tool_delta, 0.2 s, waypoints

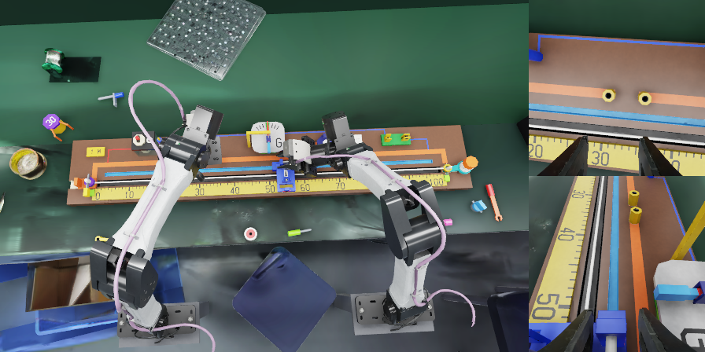R 46 993 321, -89 46 -1, -5 -9 99, 27. L -163 912 325, -10 92 38, 99 6 11, 29. Camera 1084, 0 96 27, 100 0 0

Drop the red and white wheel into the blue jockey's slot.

R498499487499497501501 L500500500500500500501
